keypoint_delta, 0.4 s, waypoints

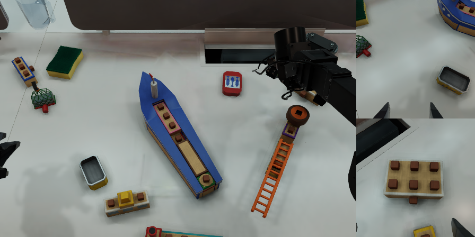R 311 617 545, 46 72 52, 76 0 -65, 87. L -321 531 317, 39 64 66, 86 0 -51, 35. Camera 719, 0 82 57, 100 0 0

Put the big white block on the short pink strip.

R514509512512495505509497489 L500500500505500498497500502
